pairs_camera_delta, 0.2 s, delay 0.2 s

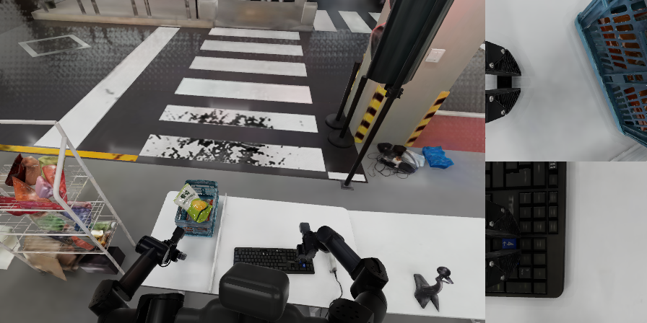R 313 538 1293, -2 67 74, 100 2 0, 14. L -334 518 1317, 15 43 89, 89 34 -31, 15. Camera 1332, 2 -69 -72

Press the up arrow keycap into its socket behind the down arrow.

R: position x=+2 y=-1 z=+1 rotation rx=+0.1 ry=+0.2 rz=+0.0 grip=-14 | L: position x=+0 y=+0 z=+0 rotation rx=+0.0 ry=+0.0 rz=-0.1 grip=-10
